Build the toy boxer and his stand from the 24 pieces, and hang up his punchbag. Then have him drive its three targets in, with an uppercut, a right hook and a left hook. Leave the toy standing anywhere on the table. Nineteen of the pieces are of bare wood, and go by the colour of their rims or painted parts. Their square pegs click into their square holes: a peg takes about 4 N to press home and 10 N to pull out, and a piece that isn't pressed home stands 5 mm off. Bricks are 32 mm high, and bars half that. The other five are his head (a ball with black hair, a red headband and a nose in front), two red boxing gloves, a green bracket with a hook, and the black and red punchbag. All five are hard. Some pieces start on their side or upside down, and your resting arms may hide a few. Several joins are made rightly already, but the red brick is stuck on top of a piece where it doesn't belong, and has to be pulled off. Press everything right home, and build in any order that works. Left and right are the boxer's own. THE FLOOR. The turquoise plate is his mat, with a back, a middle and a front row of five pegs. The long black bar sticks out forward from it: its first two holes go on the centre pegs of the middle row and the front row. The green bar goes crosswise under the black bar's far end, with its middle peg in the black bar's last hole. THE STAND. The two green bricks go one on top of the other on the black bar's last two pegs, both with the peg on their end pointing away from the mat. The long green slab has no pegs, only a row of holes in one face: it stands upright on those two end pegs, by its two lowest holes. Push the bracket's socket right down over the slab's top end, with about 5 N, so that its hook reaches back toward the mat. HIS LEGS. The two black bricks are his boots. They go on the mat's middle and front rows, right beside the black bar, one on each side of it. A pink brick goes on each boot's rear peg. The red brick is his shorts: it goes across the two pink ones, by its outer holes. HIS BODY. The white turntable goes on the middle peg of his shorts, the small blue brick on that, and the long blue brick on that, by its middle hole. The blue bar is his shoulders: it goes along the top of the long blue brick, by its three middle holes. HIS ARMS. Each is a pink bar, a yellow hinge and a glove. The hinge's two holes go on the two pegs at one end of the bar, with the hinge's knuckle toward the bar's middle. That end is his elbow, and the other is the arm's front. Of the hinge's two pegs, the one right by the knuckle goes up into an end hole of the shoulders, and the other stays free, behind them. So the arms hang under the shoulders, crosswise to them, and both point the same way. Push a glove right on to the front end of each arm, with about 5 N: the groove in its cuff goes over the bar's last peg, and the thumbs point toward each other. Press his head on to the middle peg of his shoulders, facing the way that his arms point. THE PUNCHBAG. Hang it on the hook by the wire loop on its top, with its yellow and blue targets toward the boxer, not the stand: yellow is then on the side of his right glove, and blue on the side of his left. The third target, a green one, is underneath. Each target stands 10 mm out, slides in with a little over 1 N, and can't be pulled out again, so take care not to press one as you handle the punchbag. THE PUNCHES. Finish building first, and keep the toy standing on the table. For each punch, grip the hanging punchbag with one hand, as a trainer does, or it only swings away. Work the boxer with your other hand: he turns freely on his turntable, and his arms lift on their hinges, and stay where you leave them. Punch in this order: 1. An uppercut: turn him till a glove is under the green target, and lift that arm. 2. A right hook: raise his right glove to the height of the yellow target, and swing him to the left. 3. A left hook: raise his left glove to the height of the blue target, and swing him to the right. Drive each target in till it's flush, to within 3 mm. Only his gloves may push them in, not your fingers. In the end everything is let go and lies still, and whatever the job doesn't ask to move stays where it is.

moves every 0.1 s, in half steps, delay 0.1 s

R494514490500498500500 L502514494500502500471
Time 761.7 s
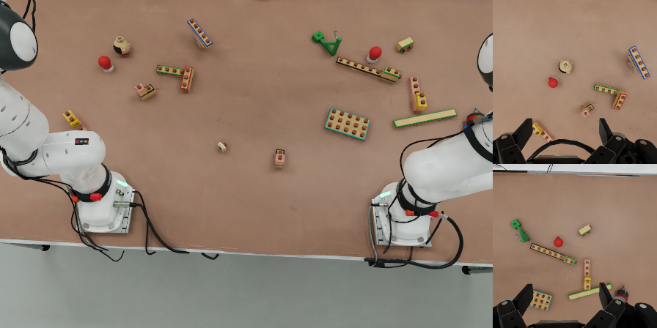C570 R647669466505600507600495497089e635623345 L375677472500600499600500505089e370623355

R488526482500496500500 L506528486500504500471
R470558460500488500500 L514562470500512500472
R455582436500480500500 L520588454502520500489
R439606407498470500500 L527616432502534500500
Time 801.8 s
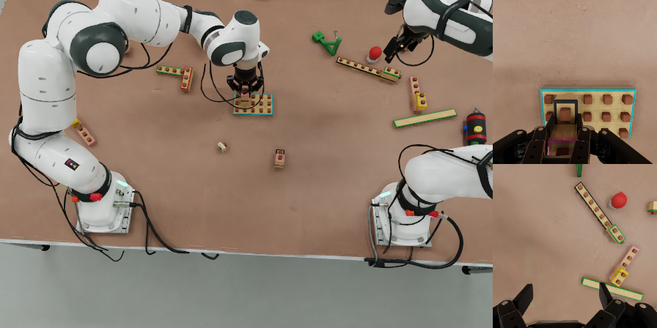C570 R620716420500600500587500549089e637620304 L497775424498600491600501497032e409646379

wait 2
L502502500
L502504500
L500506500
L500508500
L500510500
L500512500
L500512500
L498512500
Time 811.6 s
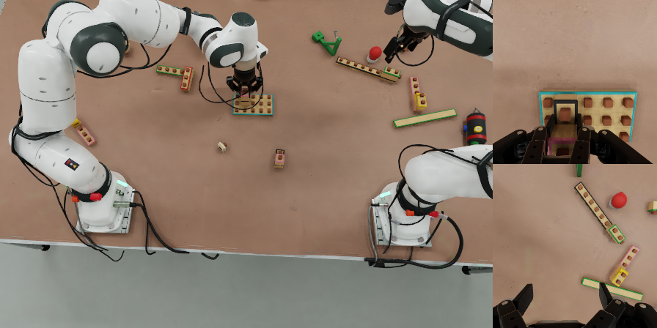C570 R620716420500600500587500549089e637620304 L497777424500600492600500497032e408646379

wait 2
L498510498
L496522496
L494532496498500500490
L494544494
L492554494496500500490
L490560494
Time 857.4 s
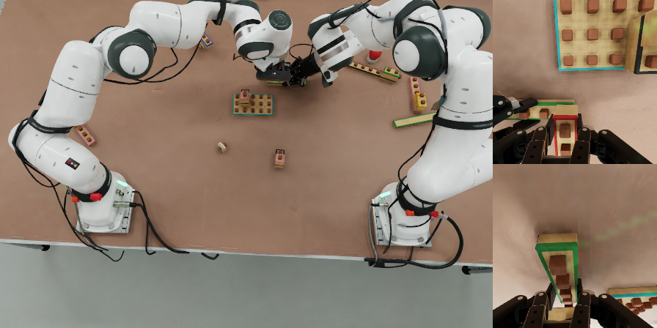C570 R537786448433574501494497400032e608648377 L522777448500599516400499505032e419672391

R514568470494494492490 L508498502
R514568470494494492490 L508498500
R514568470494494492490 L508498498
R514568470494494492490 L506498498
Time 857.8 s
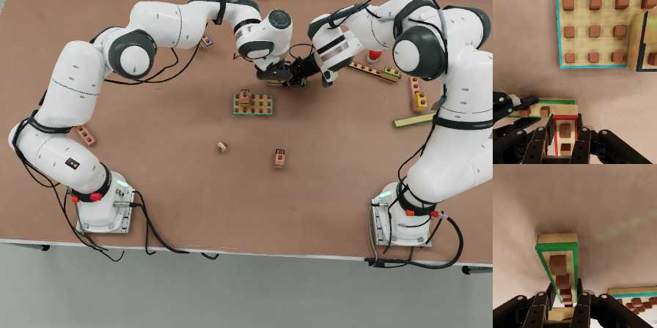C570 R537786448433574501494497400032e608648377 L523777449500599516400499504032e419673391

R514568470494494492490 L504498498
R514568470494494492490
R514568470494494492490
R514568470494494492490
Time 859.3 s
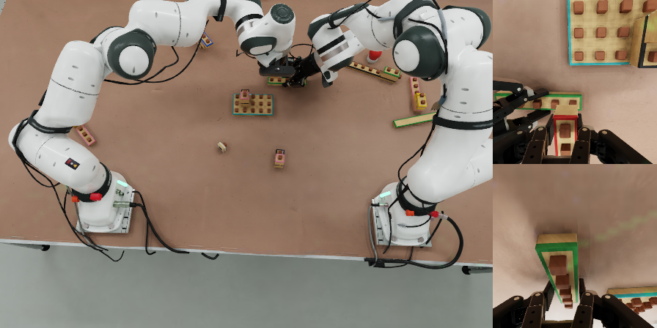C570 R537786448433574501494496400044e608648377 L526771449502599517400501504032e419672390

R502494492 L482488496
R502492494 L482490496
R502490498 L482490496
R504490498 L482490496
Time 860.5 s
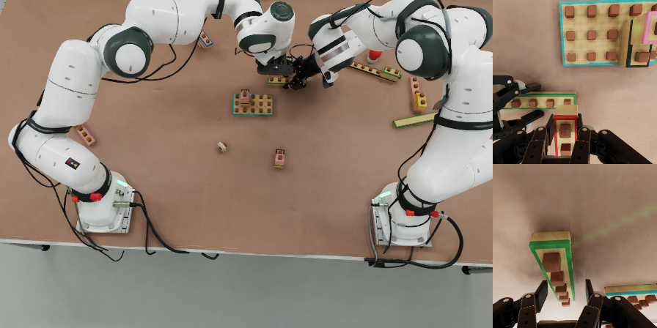C570 R537785446433574501494496400055e609647376 L523769448500599516400499505032e418669390

L504500502
L504500502
L504500502
L504500502
L504500502
L504500502
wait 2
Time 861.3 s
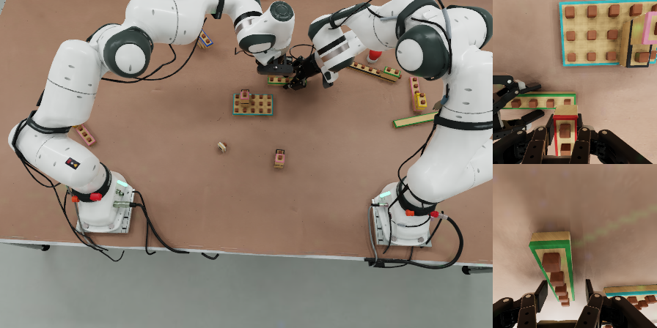C570 R537785446433574501494497400055e609647376 L523769448500599516400499505032e418669390

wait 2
R504494496 L502496500
R510486490 L500490500
R526468490 L494470500500496498490
R542448490 L486452498500494498490
R582418493508488496500 L446428493500482498490
R618396493518476490500 L404412485498472498490
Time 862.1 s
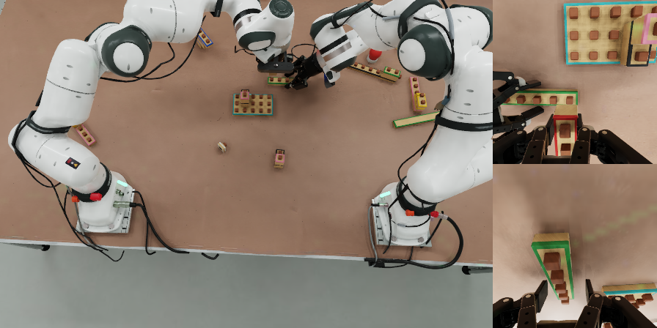C570 R539783446433575502495497400055e611645374 L524766449502599516400501503032e416667389

R650398494534450480500 L358412477498460498490
R664408492546432472500 L328414474498452498490
R658430490552418467500 L308428468498444496490
R646450489552410465500 L300438462496436496490
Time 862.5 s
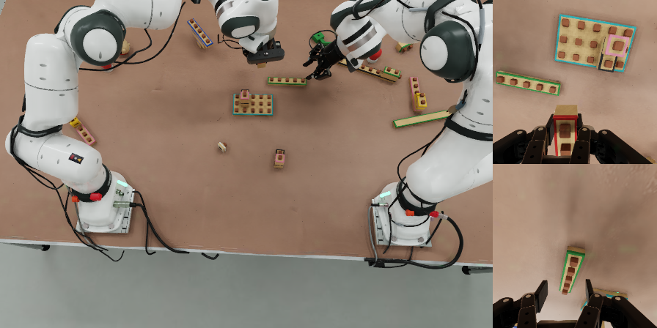C570 R560770448442581500520514403055e618635366 L509753448503599513402505483032e404652387

R630466491548404464500 L300446460496430496490
R622474495544400464500 L302448460496426498490
R616478499540398466500 L306446462498422498490
R614478501536396468500 L312442464498418498490
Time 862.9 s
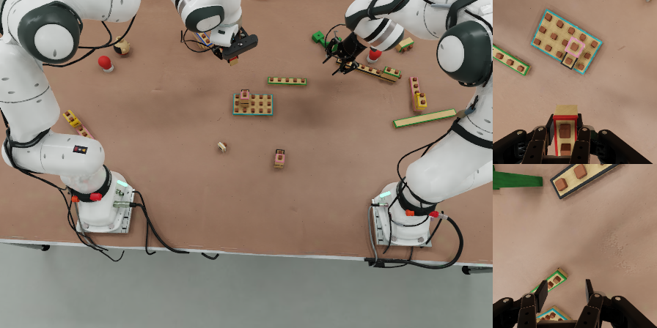C570 R581766448459591497567528431055e622630360 L481744444502600508415506448032e389635374

R614478503530394468500 L314438466500416498490
R614476505526392468500 L314436470502416500490
R614474507520392468500 L316434472502418500490
R612472511516390470500 L316434472502418502490
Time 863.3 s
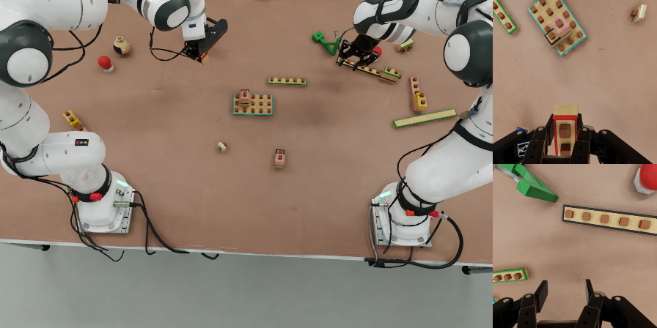C570 R598764448478597494596521482055e625629358 L455737439503600503444504417032e382624353

R614472515510390470500 L318432474500420502490
R618472519506390470500 L322430474500422504490
R626474521500390470500 L326430472498430502490
R632476521494388472500 L330432466498436502490
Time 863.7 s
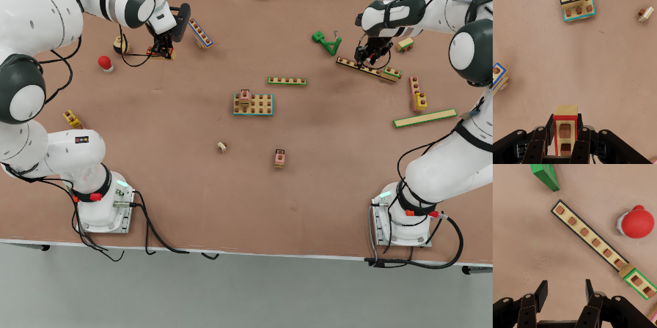C570 R615762449497600491592506539055e627628357 L428729437501600502482502402032e383620332

R644486521488392472500 L340434464498444500490
R656496522484396474500 L348438464498452500490
R632518521486420478500 L380446469498464500490
R602536521488440482500 L410456475500474500490
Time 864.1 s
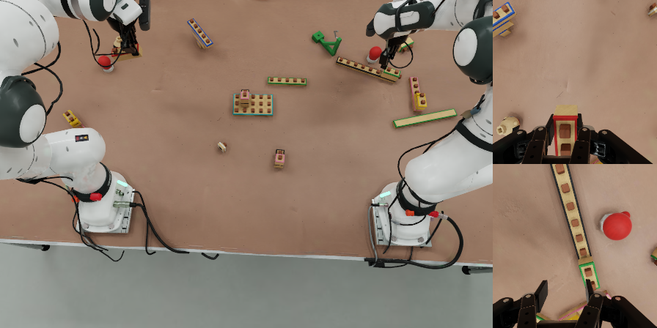C570 R637760449515598489557500582055e629628357 L403721433500600501511501401032e384621319

R560544519492464488500 L446466483500484500490
R532546524498480492500 L466474486500492500490
R516534526502488494500 L480480490
R512524526504492496500 L486482492
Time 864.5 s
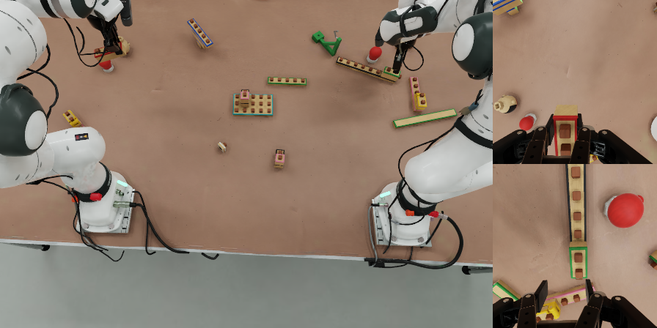C570 R646765448521597487542503591055e631630360 L393718431500600501520501402032e384622314

R510512526504494496500 L492484492
R510506526504496496500 L494484492
R510502524504496496500 L496484492
R510502524504496496500 L496484494
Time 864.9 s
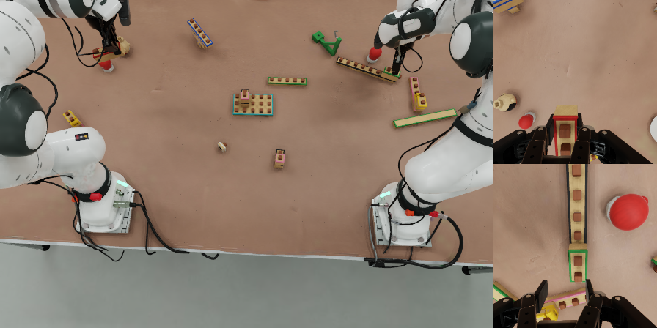C570 R646767448522597487540503591055e630630362 L392718431500600501521500402032e384622314

R510502524504496496500 L496484494
R510502524504498496500 L496484494
R510504522 L498488498
R506504518 L500492500
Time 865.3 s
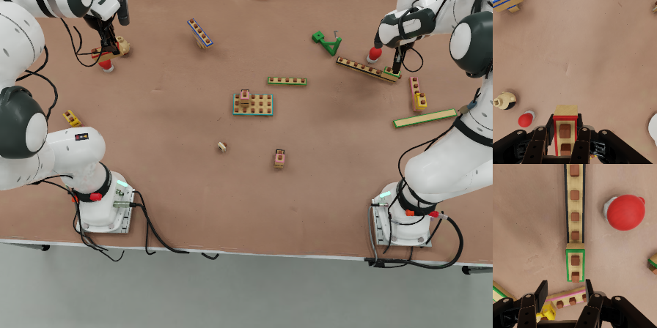C570 R647767449522597489539502592055e630631362 L391717430500600500522500402032e384623313

R504504512 L502496502
R500504506
hold
hold
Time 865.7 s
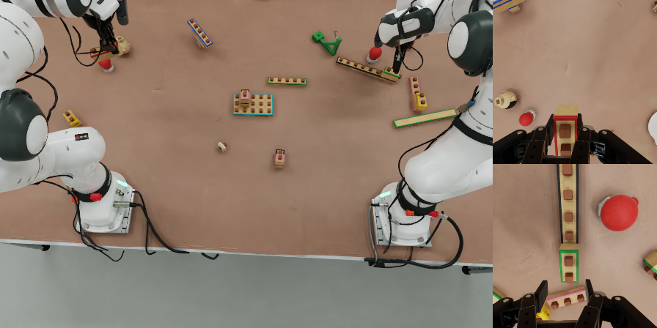C570 R648768451523597489539501592055e630632364 L391716430500600501521501402032e385623312

R498498496
R498496496
R498496496
R498496496 L500502504
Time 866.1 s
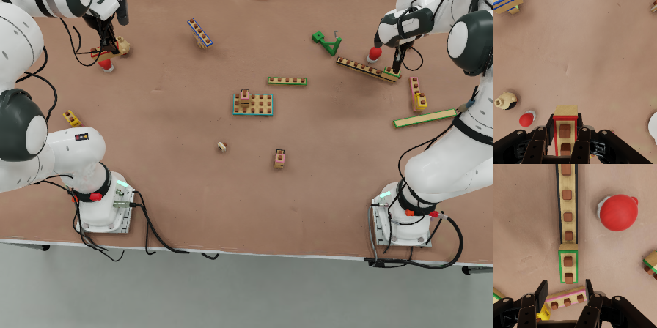C570 R648768452524597489539501592055e630632364 L391716430500600501521501402032e384623312

R498496496 L500502504
R498496496 L500502504
R498496496 L500502504
R498496496
R498496496
R498496496
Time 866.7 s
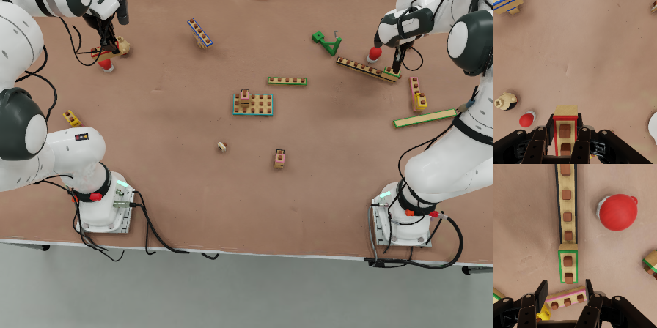C570 R648768452524597489540501592055e630632364 L392716430500600501520501402032e384623312

R498496496
R498496496
R498496496
R498498496
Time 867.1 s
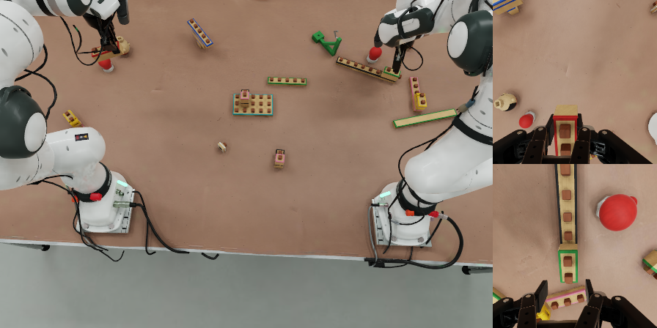C570 R648768452524597489540500592055e630632364 L392716430501600500520500402032e384623313

R498498496
R500500494
R500500496
hold
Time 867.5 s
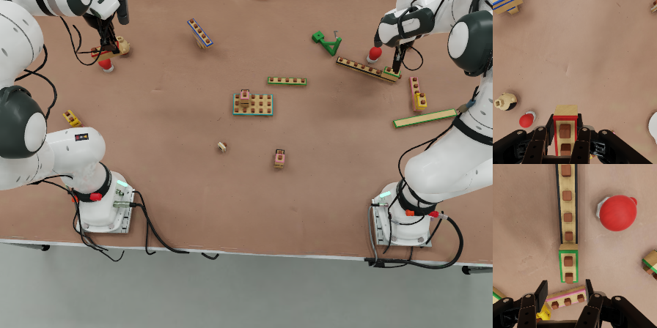C570 R647768452524597490539500592055e630632363 L392716430500600500520500402032e384623313

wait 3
R500510500
R502520500
R504538500
R508554502
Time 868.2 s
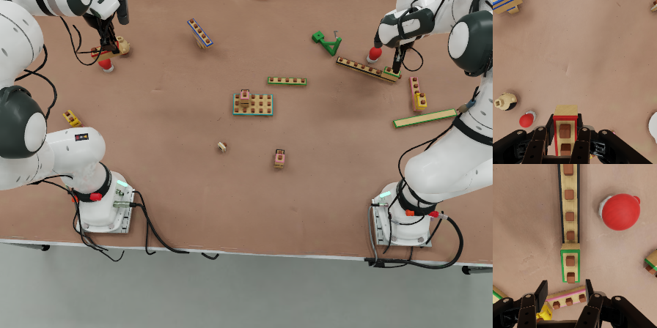C570 R647768450523597489540501592055e630632363 L392716430500600500520500402032e384623313

R512568504
R518578506
R522574508
R524568510
